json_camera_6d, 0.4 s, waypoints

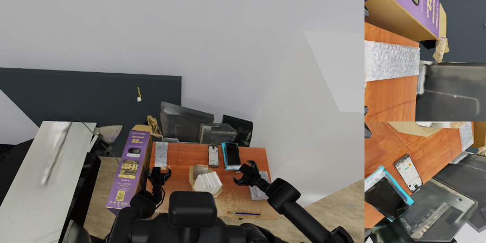R 317 261 1164, -34 -20 92, 66 -75 8, 106. L -142 287 1320, -2 -50 86, 100 -1 1, 107. Camera 1310, 1 -57 -82
{"right": {"position": [0.317, 0.261, 1.164], "rotation": [-0.672, -0.632, -0.386, 0.658, -0.749, 0.081], "gripper": 0.106}, "left": {"position": [-0.142, 0.287, 1.320], "rotation": [0.002, -0.864, -0.504, 1.000, -0.006, 0.014], "gripper": 0.107}}

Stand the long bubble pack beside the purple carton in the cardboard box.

{"right": {"position": [0.317, 0.262, 1.165], "rotation": [-0.672, -0.632, -0.387, 0.657, -0.749, 0.082], "gripper": 0.106}, "left": {"position": [-0.143, 0.288, 1.368], "rotation": [0.003, -0.827, -0.562, 1.000, -0.006, 0.015], "gripper": 0.095}}
